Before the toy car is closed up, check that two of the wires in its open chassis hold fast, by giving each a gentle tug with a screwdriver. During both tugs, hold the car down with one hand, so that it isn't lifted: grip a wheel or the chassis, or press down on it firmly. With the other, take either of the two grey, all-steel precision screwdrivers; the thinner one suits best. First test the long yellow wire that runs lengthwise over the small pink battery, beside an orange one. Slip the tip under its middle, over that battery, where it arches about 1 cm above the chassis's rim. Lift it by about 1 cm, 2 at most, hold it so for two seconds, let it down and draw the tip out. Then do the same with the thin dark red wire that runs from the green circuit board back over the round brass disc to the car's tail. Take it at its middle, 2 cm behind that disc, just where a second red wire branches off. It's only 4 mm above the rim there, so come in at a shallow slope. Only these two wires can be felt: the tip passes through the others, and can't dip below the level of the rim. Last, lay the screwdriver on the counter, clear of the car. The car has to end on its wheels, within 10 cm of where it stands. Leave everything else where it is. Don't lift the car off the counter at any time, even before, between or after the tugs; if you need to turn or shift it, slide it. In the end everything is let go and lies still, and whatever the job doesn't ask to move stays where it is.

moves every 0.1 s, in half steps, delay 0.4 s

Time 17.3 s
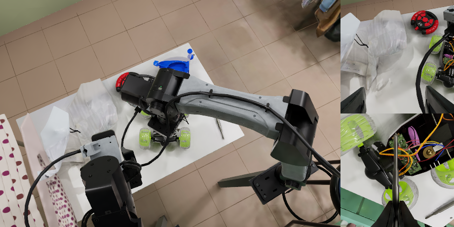C573 R496677293503600498549500587007 L462644269472571565594507533059

R549500531508456499493 L552566521501512498500
R548502530508456499493 L556562516504514501500
R542504531508458499493 L557556512506514499500
R536504529508458499493 L559554509508514499500
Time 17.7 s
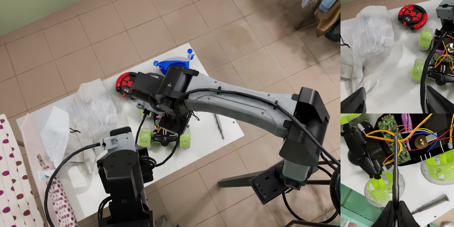C573 R504679296506600498534499594007 L470653273478572566597507525059

R532504528508458499493 L561550507510514500500
R521498522507468501493 L538532507510506500500
R508498519506478499493 L536530506510506500500
R498500516504486498493 L542534502510508497500
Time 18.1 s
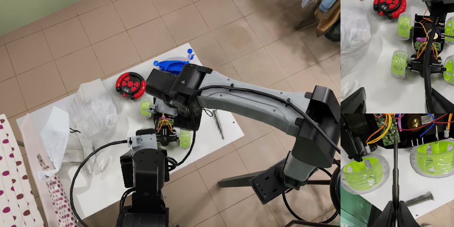C573 R511681298508600500516499599007 L482664274487574566599507512059

R493506515501492496493 L558552498508514499500
R494506513501494496493 L561556490510514497500
R494504513501496496493 L560552489514514496500
R496502512 L550544491516512492500
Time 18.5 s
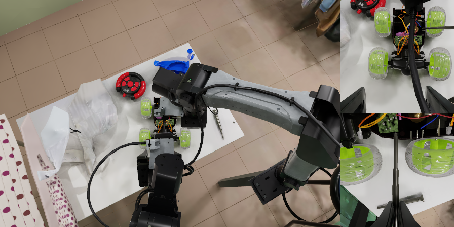C573 R513683300508600502505498600007 L490670274493572569600506503059

R496500512 L536540506519506492500
R497500510 L523532519522500492500
R497502510 L519528525521498493500
R500502510 L511518522517496495500
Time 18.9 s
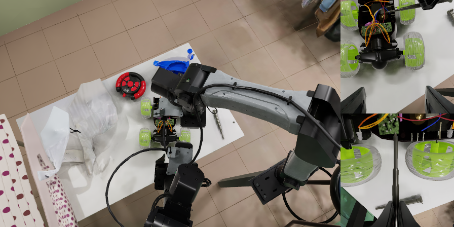C573 R513683300509600501503498600007 L501679270502572570599506492059

R503500505 L506512525515496494500
R506500502 L501510524514496496500
R506498499 L498516522511496496500
R505500497 L494518518510496497500
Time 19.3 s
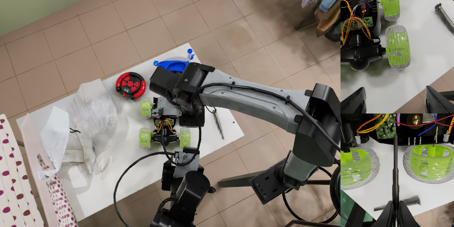C573 R512683301509600502502498600007 L506686271507567574599504488059

R504500498 L494516518510496497500
L494516518508496499500
L492518517508496499500
L490514513506496499500
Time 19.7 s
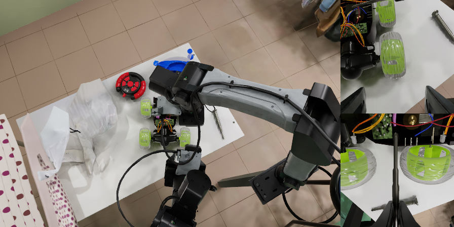C573 R512683302510600503502497600007 L507687274508564577599502488059

L487510507
L488506503
L487508500
L488510498
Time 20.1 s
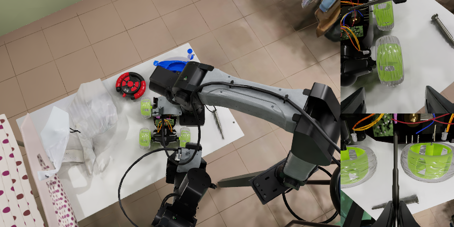C573 R513683301510599502502497600007 L508689277509561579599501488059

L487512497
L490512497
L492508497
L497504500
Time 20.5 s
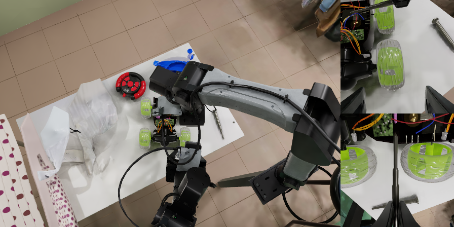C573 R513683302510599502502497600007 L508688277509560580599500489059

hold
hold
hold
hold
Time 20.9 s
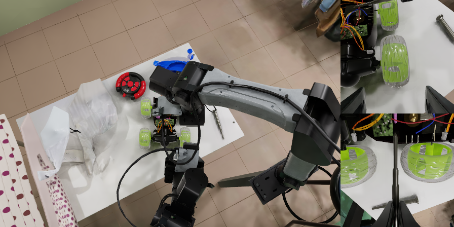C573 R513683302510599502502497600007 L507690277508560580600500490059

R494506501500500497493 L499502507503500500500
R492512501498502496493 L500504516506500499500
R490516503498502493493 L499506520507500498500
R493518499497502490493 L503504522508500496500
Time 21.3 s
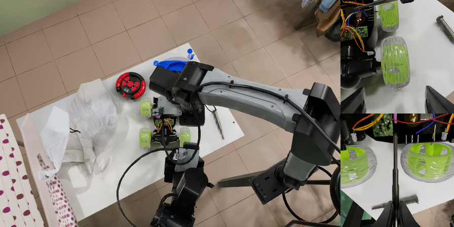C573 R513683302510599502502497600007 L507690277508560580599501490059

R493514499497502490493 L507498523509502495500
R494512498497502490493 L513496523511502493500
R500508497498502493493 L512494517509504495500
R502506494499504494493 L512496514509504495500
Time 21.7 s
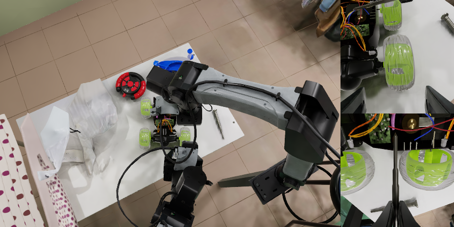C573 R511686303513599501502499600007 L505692279506559580600502491059

R502506494499504494493 L509496515508504496500
R501506496499504494493 L509500515507502495500
R501508496499504494493 L510500513507502495500
R502504494 L510496510504502495500
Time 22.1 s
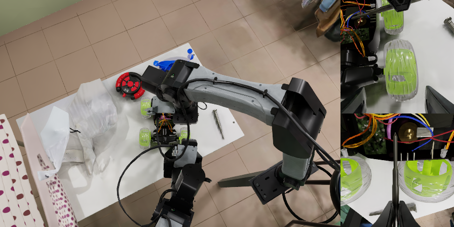C573 R510687303515599500502500600007 L506693281506557582600502491059

R504502495 L508494506504504495500
R504500495 L508492503
R504500495 L508494503
R502500494 L509496502
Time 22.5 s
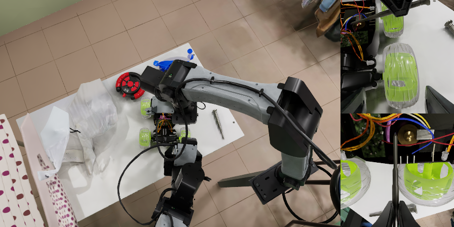C573 R509688303517599499503500600007 L506694283506555583600501492059

R501500496 L507498501
R501500496 L504498501
L503500500
hold
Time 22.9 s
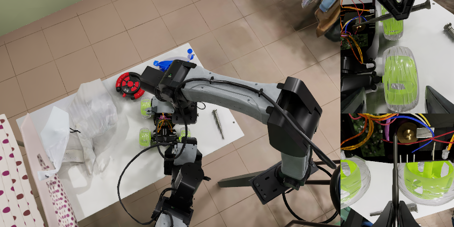C573 R510688303517598499504500600007 L506693284507554584600500491059

hold
hold
hold
L500500500500498500460
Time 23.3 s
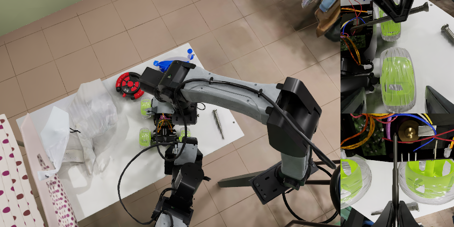C573 R510688303518598499504500600007 L507693284508554584600500490059

L500500500500498500460
L500500500500500500460
L500500500500498500469
L500500500500498500469
L500500500500498500469
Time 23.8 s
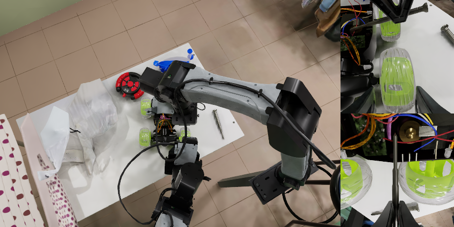C573 R510688303518598499504500600007 L507693284509554584599499490032

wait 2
R491502498 L497502500
R484502495 L497504500
R477502497 L497504500
R473502499 L497506500
R473500502 L496506499
R475498503 L497506498
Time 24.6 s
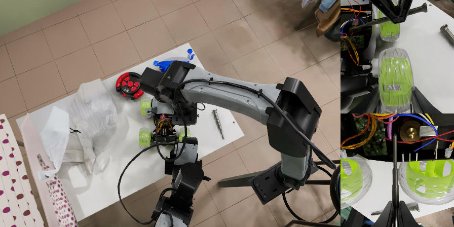C573 R509688303518598499504500600007 L507693284509554584599499490032

R476494501 L497506498
R479494501 L497506498
R480492499 L497506498
R483492499 L497506495
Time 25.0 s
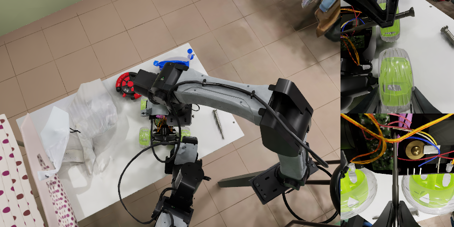C573 R505688303518598500503500600007 L507693284508553584600499490032

R486494499 L497506495
R486496499 L497506495
R484496500 L498506496
R483496499 L498506496
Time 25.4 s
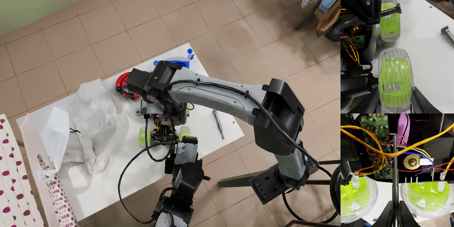C573 R502687303518598500503499600007 L507693284508553585600499491032

R483496499 L498506496
R486496499 L498506496
R490498500 L500504497
R493500499 L500504497
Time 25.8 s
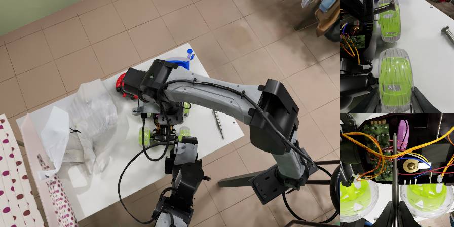C573 R500686303519598500503500600007 L507693284508553585600499491032

R493500499 L500504497
R492500501 L500504497
R492500501 L500504497
R493500499 L500504497
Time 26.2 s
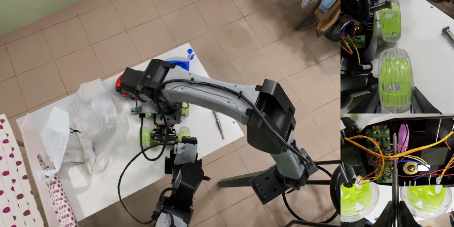C573 R499686303519598500503500600007 L507693284508553585600499491032

R493500499 L500504497
R493500499 L500504497
R494500501 L500504497
L500504497
L500504497
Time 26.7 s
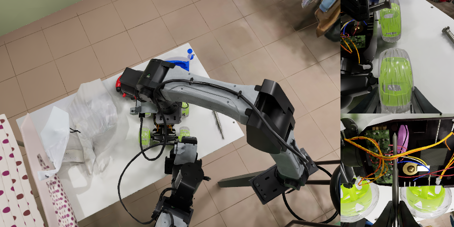C573 R499686303519598500504500600007 L507693284508553585600499491032

L500504497
L500504497
L500504497
hold
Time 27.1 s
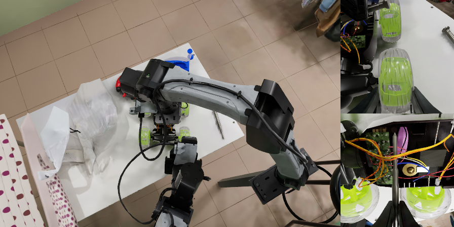C573 R499686303519598500504500600007 L507693284508553585600499491032

R497498500
R494496501
R494496501
hold
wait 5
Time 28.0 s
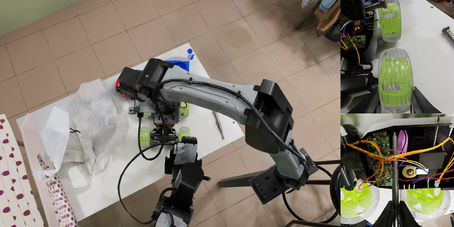C573 R498686303518598499504500600007 L507693284508553585600499491032

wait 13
R500502500502500504493
R499506502504500508493
R503512502504500508493
R508512503505500509493
R513502506505502509493
R518492509505502509493
R529488508504502508493
R538488507502502507493
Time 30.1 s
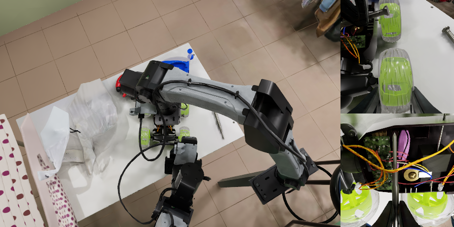C573 R499689303519598499504500600007 L507693284508553585600499491032

R546482506503500505493
R548478507503500505493
R552470503500498503493
R558464498498498499493
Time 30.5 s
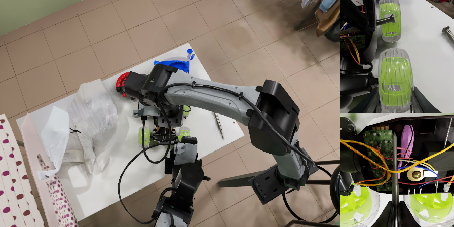C573 R502690302517598500504499600007 L507693284508553585600499491032

R543454514503482500493
R530446526506466499493
R515460545510452500493
R500472561513446503493
